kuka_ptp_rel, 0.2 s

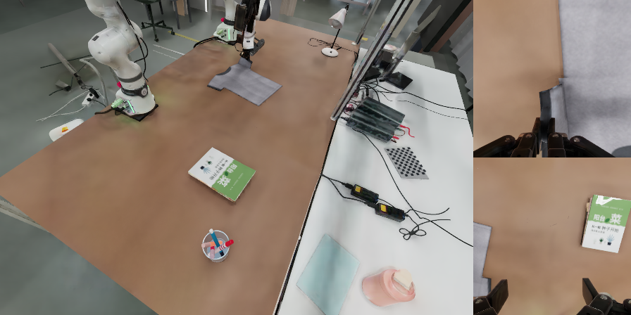R joints 7 2 1 -86 1 86 2, 546 -447 485, -4 -1 -100, 11 -99 0, 87. L joints -42 21 -12 -123 17 119 -51, 305 184 81, -8 40 -91, -27 -89 -37, 11. Camera 834 -1101 777, -23 55 -80, 89 46 7

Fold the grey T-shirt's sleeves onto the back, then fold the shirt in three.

L: PTP_REL {A1 -3.82, A2 6.69, A3 0.27, A4 9.24, A5 1.20, A6 -8.09, A7 -6.61}
L: GRIP(0.0)
